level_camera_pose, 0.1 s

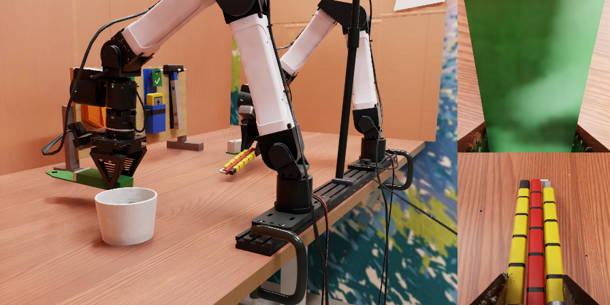R 56 222 1187, -40 64 -66, -87 -2 50, 38. L -220 225 888, -10 100 3, 33 1 94, 48. Camera 277, 0 19 98, 100 0 0
R514555547460564434413498550038 L445556472490600503533501594048

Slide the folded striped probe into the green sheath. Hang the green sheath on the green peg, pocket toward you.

R506536551458576450410471531028 L452553481476596517555500583036
